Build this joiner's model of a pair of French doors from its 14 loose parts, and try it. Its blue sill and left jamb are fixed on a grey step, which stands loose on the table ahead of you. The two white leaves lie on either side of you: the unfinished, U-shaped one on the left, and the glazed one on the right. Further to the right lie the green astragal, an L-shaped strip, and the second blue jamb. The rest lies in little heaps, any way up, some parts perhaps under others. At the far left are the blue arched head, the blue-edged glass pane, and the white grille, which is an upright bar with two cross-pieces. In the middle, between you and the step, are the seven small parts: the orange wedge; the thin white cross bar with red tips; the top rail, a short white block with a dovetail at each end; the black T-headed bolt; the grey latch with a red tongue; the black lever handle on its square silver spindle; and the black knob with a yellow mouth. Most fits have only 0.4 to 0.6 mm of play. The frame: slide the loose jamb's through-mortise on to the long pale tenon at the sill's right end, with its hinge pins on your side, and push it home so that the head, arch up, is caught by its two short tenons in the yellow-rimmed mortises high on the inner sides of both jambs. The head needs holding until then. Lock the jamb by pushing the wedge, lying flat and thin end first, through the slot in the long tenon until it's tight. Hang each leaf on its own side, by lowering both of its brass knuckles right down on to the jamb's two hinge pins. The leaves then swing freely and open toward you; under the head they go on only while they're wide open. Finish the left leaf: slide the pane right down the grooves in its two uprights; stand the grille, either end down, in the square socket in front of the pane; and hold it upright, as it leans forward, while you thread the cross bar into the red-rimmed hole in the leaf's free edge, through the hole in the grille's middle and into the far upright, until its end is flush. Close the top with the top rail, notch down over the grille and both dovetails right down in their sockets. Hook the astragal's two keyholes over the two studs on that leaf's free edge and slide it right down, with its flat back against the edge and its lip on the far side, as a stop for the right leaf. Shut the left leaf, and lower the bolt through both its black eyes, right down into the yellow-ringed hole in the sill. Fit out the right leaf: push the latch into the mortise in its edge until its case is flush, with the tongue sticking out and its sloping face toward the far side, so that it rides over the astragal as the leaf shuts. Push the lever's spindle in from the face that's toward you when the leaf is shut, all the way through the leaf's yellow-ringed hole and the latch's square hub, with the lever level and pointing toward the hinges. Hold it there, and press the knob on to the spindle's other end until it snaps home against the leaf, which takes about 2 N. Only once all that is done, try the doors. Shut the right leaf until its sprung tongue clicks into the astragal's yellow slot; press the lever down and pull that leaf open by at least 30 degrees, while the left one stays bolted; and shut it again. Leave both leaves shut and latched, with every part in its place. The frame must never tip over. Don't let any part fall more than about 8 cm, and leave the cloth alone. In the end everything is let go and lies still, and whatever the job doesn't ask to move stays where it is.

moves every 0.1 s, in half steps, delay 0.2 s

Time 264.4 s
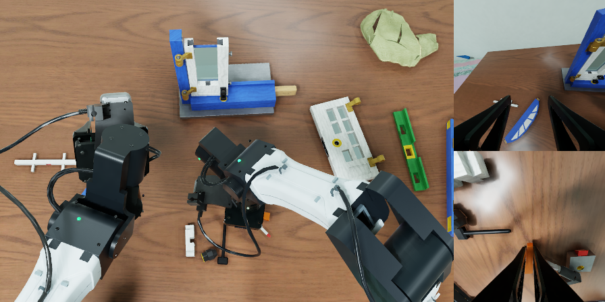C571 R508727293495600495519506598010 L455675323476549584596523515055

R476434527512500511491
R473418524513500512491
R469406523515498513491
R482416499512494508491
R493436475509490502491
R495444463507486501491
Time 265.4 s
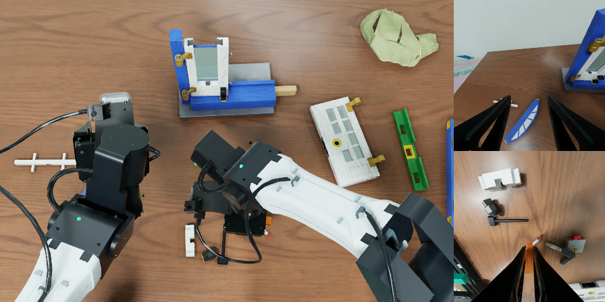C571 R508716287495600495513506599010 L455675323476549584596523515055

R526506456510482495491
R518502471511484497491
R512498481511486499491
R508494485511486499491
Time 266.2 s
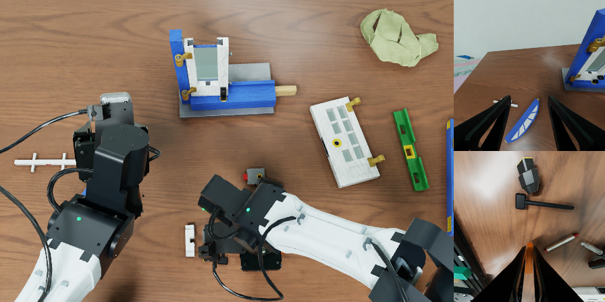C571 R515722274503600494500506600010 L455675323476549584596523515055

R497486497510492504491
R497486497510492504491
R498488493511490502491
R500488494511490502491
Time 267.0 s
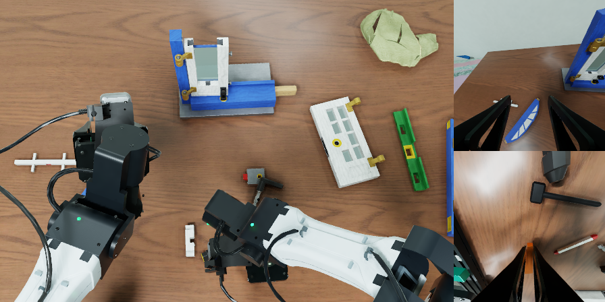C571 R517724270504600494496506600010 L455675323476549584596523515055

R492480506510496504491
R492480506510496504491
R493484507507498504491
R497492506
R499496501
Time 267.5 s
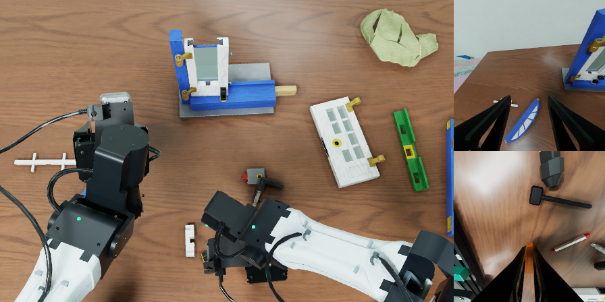C571 R516722270503600497494503600010 L455675323476549584596523515055

R499498501
hold
hold
hold
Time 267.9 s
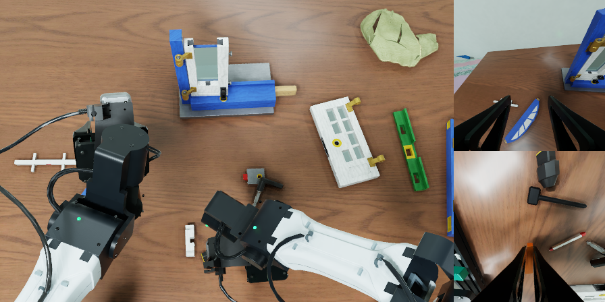C571 R516722271503600499494502600010 L455675323476549584596523515055

R499508499
R500516497500500497491
R503520497
R507526495
R507530495500502494491
R508532494
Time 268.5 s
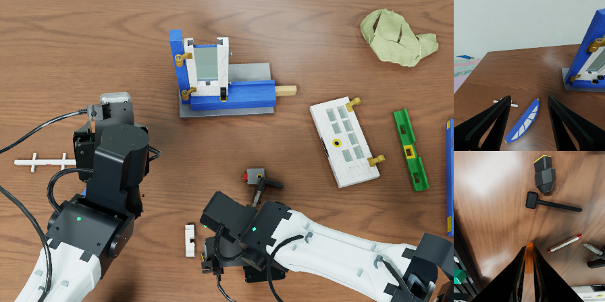C571 R515722271501600500493500600010 L455675323476549584596523515055

R511532494498502493491
R511534494498504493491
R512530492497504492491
R514526491495504493491
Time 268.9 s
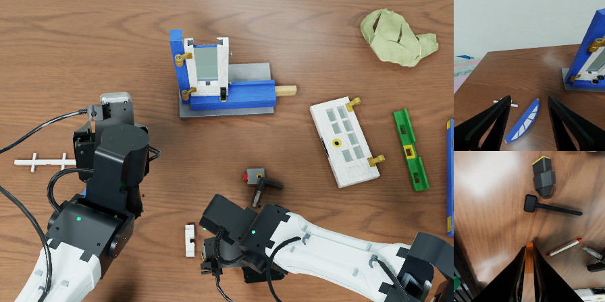C571 R514724272500600502493498600010 L455675323476549584596523515055

R512520492495504493491
R512518492495504493491
R511518494495504493491
R511518494495504493491
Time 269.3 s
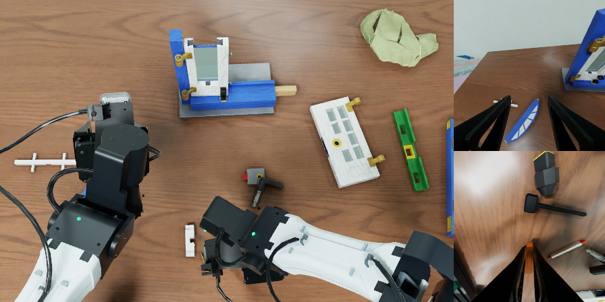C571 R515725272500600503492497600010 L455675323476549584596523515055

R510514495497504494491
R507510495
R504504498
hold
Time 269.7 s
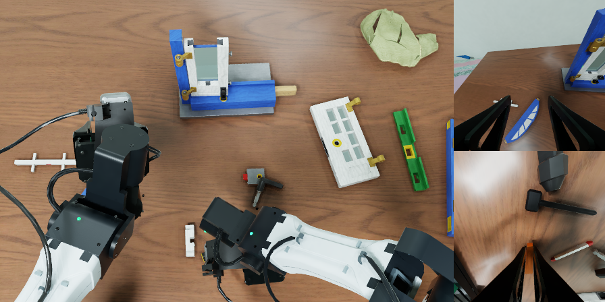C571 R516727271502600501494499600010 L455675323476549584596523515055

hold
hold
R500500500500500500514
R500500500500500500514
R500500500500500500511
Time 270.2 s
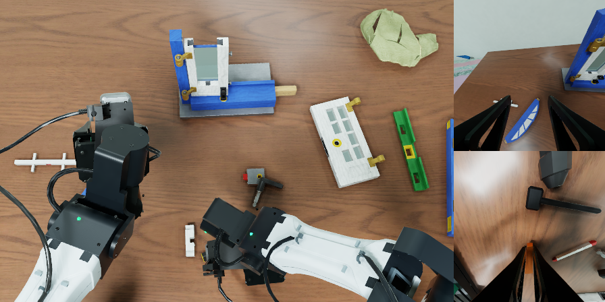C571 R516727271503600501494499600011 L455675323476549584596523515055

hold
hold
hold
R494478503501500501500
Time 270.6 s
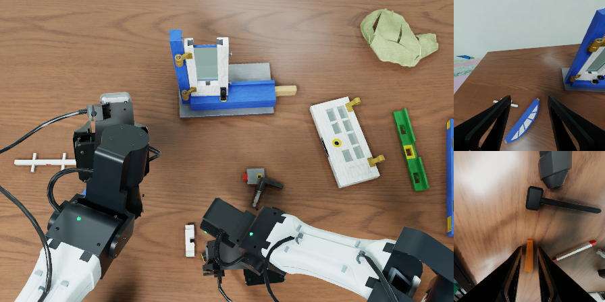C571 R516727271503600501495499600022 L455675323476549584596523515055

R489456506502500504500
R490440505502500504500
R481428509505498507500
R477426514506498511500
R474434514508498512500
R474450514508498512500
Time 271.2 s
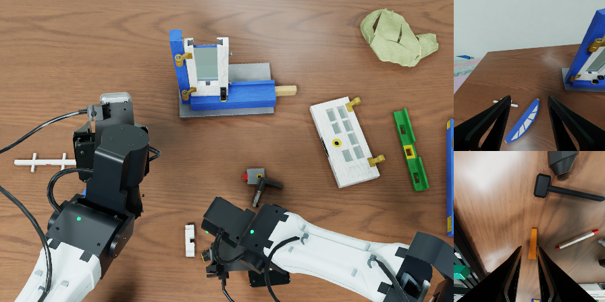C571 R519722269508600498495503600022 L455675323476549584596523515055

R475462513506498511500
R478468512505498510500
R479470511505500510500
R478470512506498511500
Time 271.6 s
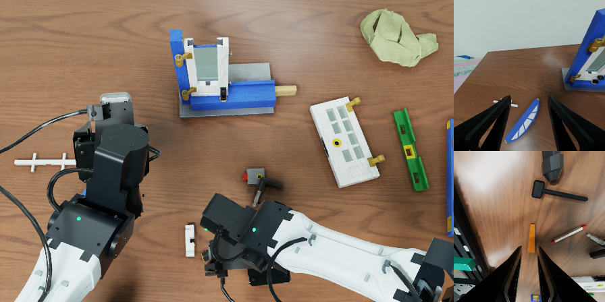C571 R518719269507600498495502600022 L455675323476549584596523515055

R479472511505498510500
R481476509505498510500
R489486506
R497494500
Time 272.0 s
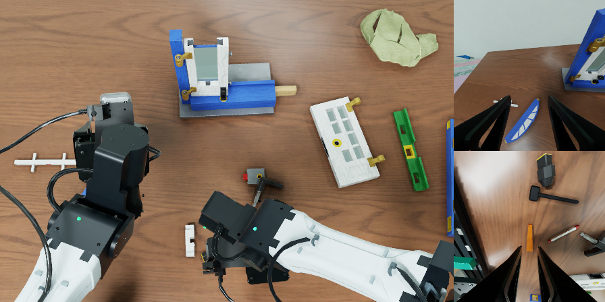C571 R516716271504600500495500600022 L455675323476549584596523515055

hold
hold
hold
hold
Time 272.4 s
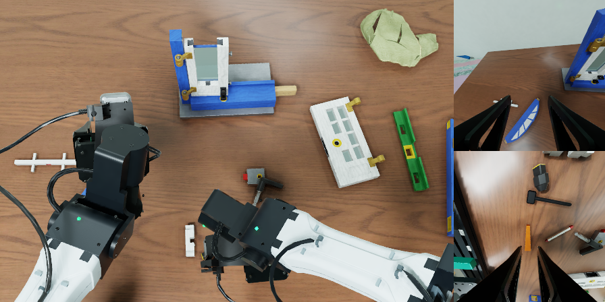C571 R516715271503600501494499600022 L455675323476549584596523515055

R514510499503508500500
R528520496503516500500
R534522498507524504500
R535524500510530507500
R530518506512534508500
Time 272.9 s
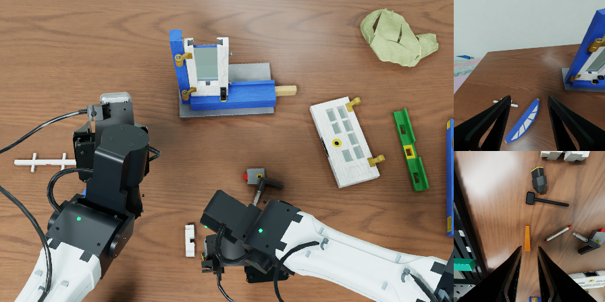C571 R516715271500600503496497600022 L455675323476549584596523515055

R530516506512534508500
R530518506510534509500
R530520506510534509500
R530520506510534509500
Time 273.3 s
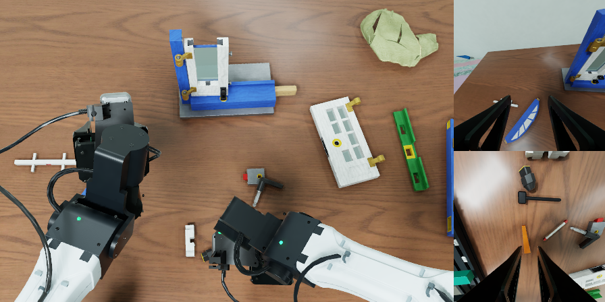C571 R517716272492599511508490599022 L455675323476549584596523515055

R530520506509534511500
R531522504509534511500
R531522504509534511500
R531522504506534511500
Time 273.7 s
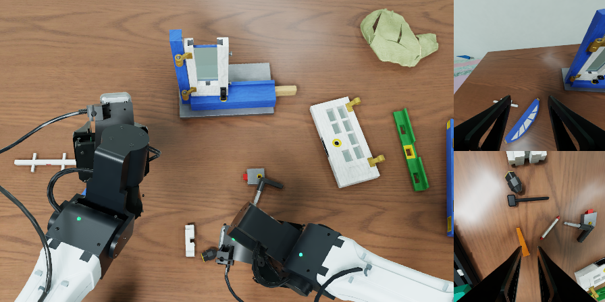C571 R517716274484597520522484596022 L455675323476549584596523515055

R530522506506534511500
R530522506506534514500
R530522506506534514500
R531522504505534515500
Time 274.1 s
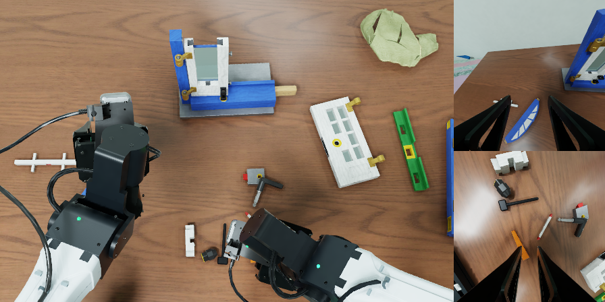C571 R518716275476593528536482592022 L455675323476549584596523515055

R530522506505534515500
R533524505504534514500
R533524505502534515500
R529520507504534517500
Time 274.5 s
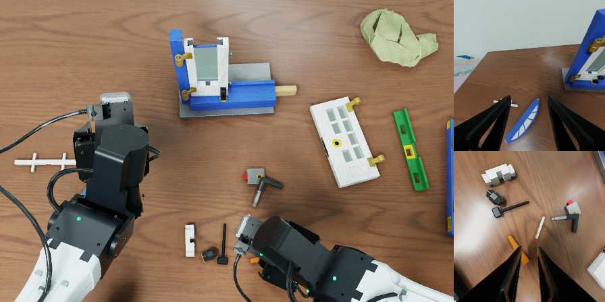C571 R518716277469588536549482585022 L455675323476549584596523515055

R522514509504532520500
R519512509504532522500
R519512509504530522500
R520512507501530523500
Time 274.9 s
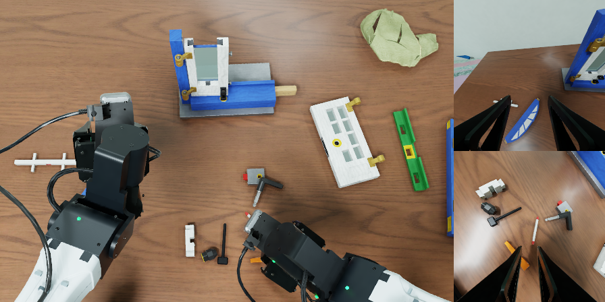C571 R518715279462581544561486578022 L455675323476549584596523515055

R520512507501530523500
R522516506501528520500
R527524503498526514500
R528528499495520506500
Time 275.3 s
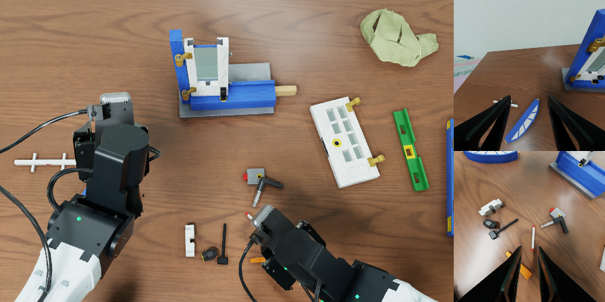C571 R516712281455572552571494570022 L455675323476549584596523515055

R525526496494514500500
R521522498496510499500
R521522498497510497500
R521524498497508497500
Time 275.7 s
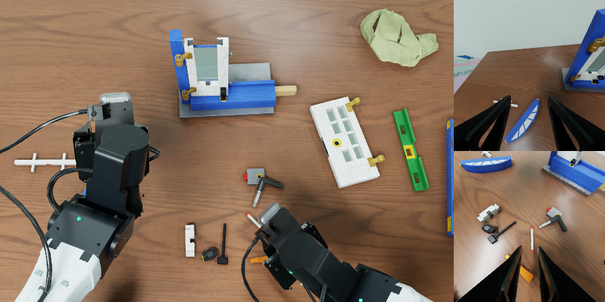C571 R517712282454570555575498566022 L455675323476549584596523515055

R518520498497508497500
R511514499
R507508501
R504506501
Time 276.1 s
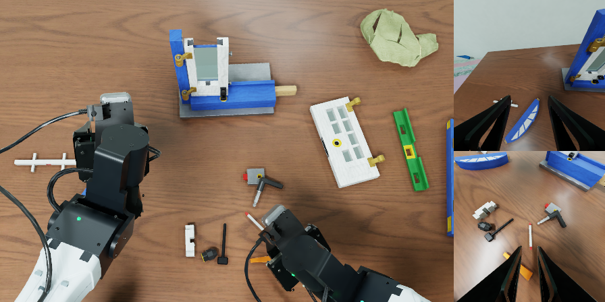C571 R519714281456570556577498563022 L455675323476549584596523515055

R503504500
hold
hold
hold
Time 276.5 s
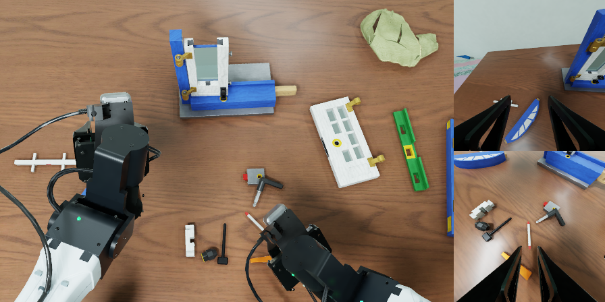C571 R520715281457571556578498562022 L455675323476549584596523515055

R501514499497496497500
R501522499496494496500
R500524494494492495500
R494520495494488497500
R491516498497486500500
R490514496497486500500
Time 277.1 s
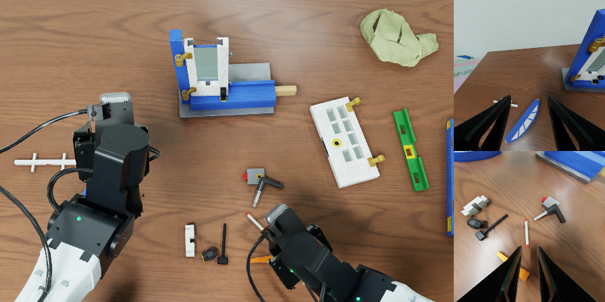C571 R521718282459572555579498562022 L455675323476549584596523515055

R491516495497486500500
R489514498497484503500
R491512495497486500500
R491512492496486499500
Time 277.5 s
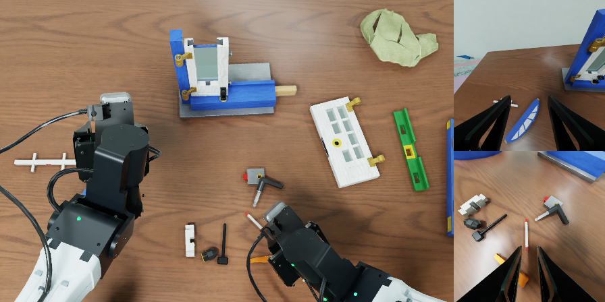C571 R520720283457572554577499563022 L455675323476549584596523515055

R488512492497486500500
R490508493497488500500
R492506490497490500500
R494502492497492500500
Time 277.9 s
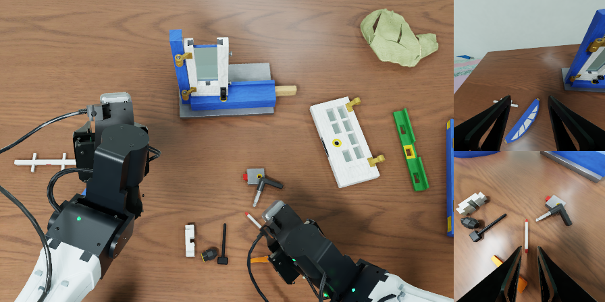C571 R520722284455572552576500566022 L455675323476549584596523515055

R494502492497492500500
R493500493497492500500
R493500493499492499500
R494500495500494500500
